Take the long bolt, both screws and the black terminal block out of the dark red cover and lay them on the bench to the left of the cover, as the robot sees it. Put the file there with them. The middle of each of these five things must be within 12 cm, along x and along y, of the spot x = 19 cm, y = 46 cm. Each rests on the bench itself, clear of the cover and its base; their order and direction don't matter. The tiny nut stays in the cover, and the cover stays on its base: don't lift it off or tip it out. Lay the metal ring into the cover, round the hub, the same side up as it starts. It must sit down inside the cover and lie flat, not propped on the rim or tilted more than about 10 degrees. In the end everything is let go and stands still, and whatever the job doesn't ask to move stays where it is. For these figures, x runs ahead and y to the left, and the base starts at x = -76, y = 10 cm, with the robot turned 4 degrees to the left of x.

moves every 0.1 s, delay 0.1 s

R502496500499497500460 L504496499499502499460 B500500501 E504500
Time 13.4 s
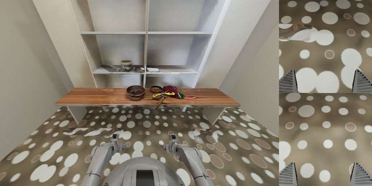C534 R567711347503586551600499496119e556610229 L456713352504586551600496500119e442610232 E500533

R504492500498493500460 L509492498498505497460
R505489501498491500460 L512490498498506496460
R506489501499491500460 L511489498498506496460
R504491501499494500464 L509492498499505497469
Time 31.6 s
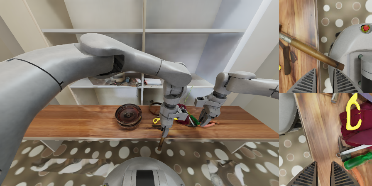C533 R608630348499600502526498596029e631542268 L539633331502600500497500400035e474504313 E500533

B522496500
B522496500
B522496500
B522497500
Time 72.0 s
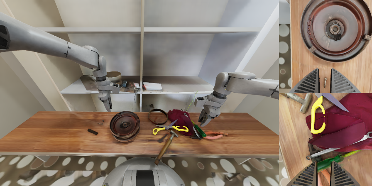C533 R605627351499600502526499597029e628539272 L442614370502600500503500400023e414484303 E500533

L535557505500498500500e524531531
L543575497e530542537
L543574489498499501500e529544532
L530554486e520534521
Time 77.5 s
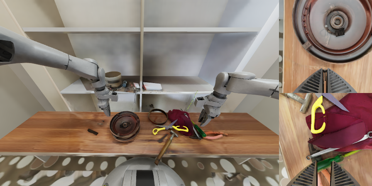C533 R605627351499600502526499597029e628539272 L429640366501600502508502400006e407494304 E500533

L468555473497497499500e481533497
L483527490e490516498
L491514491
hold
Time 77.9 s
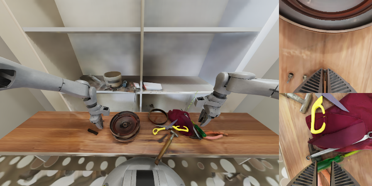C533 R605627350499600502526499597029e628539272 L421654359502600499511499401006e400506304 E500533

hold
hold
L499501501500500500532
L499501501500500500532
L500500500500500500520
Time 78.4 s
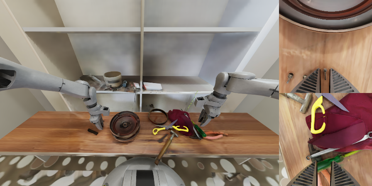C533 R605627350499600502526499597029e628539272 L421655360502600500511499401034e400506304 E500533

hold
hold
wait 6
L517477508501499500500e505486499
L554426514502497499500e517456496
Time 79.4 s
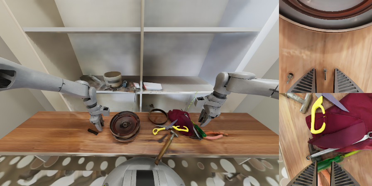C533 R605627350499600502526499597029e628539271 L423652360502600500511500401037e402501303 E500533

L577388505501497499500e528432489
L558402494500499502500e526440485
L522452495e514470491
L503487498
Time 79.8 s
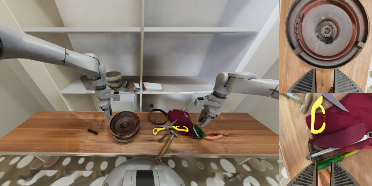C533 R605627351499600502526499597029e628539272 L445620360502600500514500401037e408486301 E500533

L500498498
L500500497
L500500497
hold
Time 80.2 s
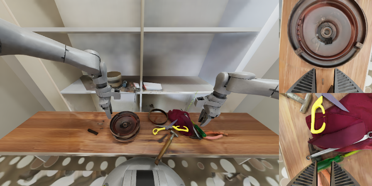C533 R605627351499600502526499597029e628539272 L445619360502600500514500401037e410485301 E500533

hold
L504507500e503503505
L515526504e512513517
L528548506501499500500e521526530
L535562499e527536535
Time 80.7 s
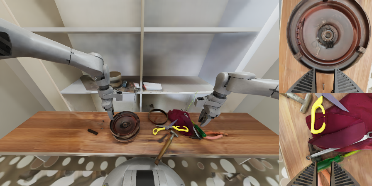C533 R605627351499600502526499597029e628539272 L451627362502600502515501401037e413489305 E500533

L535561491e526538532
L525545490e519529522
L510522493e509515510
L502507498
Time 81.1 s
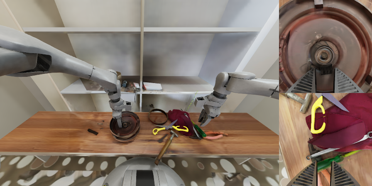C533 R605627351499600502526499597029e628539272 L461643360502600501515500401037e420498314 E500533

hold
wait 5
L500501501
L500502501
L500502500
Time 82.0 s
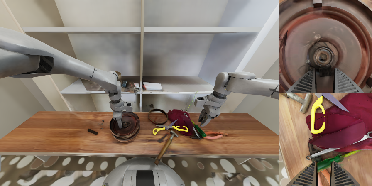C533 R605627351499600502526499597029e628539272 L461645360502600501515500401037e421500315 E500533

L501503500
L501503500
L501502500
L501502501
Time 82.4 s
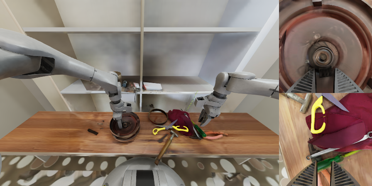C533 R605627351499600502526499597029e628539272 L461646360501600501515500401037e421500315 E500533

L501503501
L501503501
L502502501499500499495
L502501501500500499495
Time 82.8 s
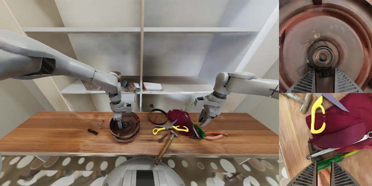C533 R605627351499600502526499597029e628539272 L461646360502600500516500401036e421501315 E500533

L502500500500500500492
L501500499500500500492
L500500499500500500492
L500500500500500500492
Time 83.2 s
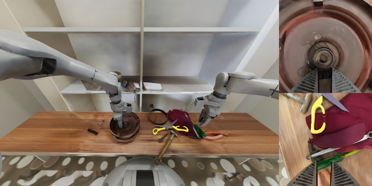C533 R605627351499600502526499597029e628539272 L461646360502600500516500401025e421501315 E500533

L500500499500500500492
L500500499500500500495
L500500499500501500506
hold
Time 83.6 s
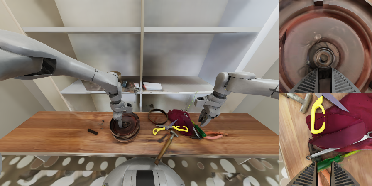C533 R605627351499600502526499597029e628539272 L461646360502600500516500401024e421501315 E500533

hold
hold
hold
L493485506e497489495
L477450515e491466482
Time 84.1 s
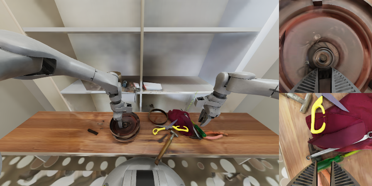C533 R605627351499600502526499597029e628539272 L460645359501600499515499401024e420497313 E500533

L467420523e485450469
L473426521e487456470
L489460512e494478483
L499487505
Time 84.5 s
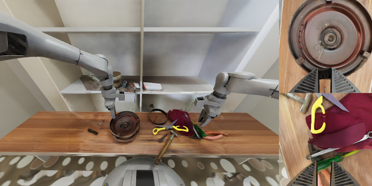C533 R605627351499600502526499597029e628539272 L450622365501600500515500401024e417486306 E500533

L501498502
hold
hold
L499502505500499499500e500503502
L496508515500499498500e499509506
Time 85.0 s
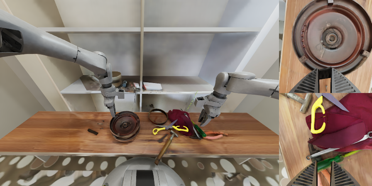C533 R605627351499600502526499597029e628539272 L450621366502600500516500401024e417486306 E500533

L490518526501499496500e498519511
L481528535501498495500e497527514
L468536537501498496500e497535516
L455543534e497540516
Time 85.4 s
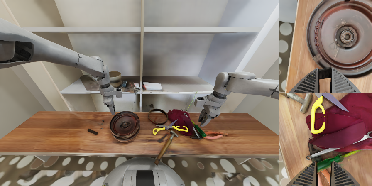C533 R605627351499600502526499597029e628539272 L444628377507600502517501401024e416493309 E500533

L445546525e496542514
L437546515499499501500e496543511
L434544505499500503500e496540508
L439538497498501504500e497535506
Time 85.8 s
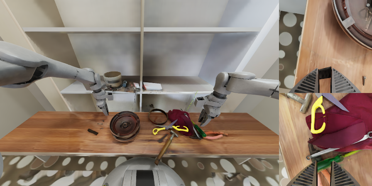C533 R605627351499600502526499597029e628539272 L418647388506600503517502401024e415510315 E500533

L452528493497501504500e498528504
L469518493498501503500e499518502
L488509496e499507500
L497503499
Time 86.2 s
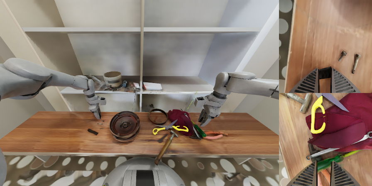C533 R605627351499600502526499597029e628539272 L405654386502600500516500401024e414518316 E500533

hold
hold
hold
L500500501500500500519
L500500501500500500519
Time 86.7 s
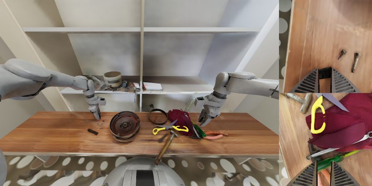C533 R605627351499600502526499597029e628539272 L405655386502600500516500401027e414518316 E500533

L500500500500500500513
hold
hold
hold
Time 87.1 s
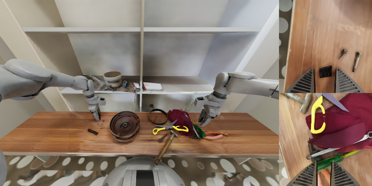C533 R605627351499600502526499597029e628539272 L405655386502600500516500401042e414516315 E500533

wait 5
L495480502e497488497
L485439505e491464489
L477407506e487447481
L481416506e488453480
L492456505e494476489
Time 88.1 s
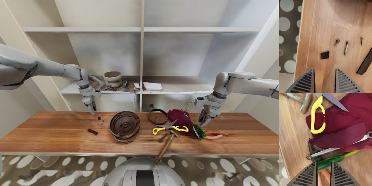C533 R605627350499600502526499597029e628539272 L399632386501600499516498401043e411507312 E500533

L498487502
hold
hold
hold
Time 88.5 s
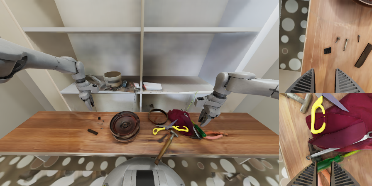C533 R605627351499600502526499597029e628539272 L397625387501600500516500401043e410501310 E500533

R498501501e499500502
R490503503500500502500e499499505
R480505506500500504500e497499509
R471505510501501505500e496498513
R463507512500501507500e494497517
R457506513500501508500e493495520
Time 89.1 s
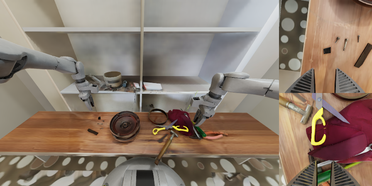C533 R593630353491600501526501596029e626538276 L397625387501600500516500401043e410501310 E500533

R453505514501502507500e491493522
R452504514500503507500e490491524
R453504513499504506500e488490526
R457504512499505504500e487487526
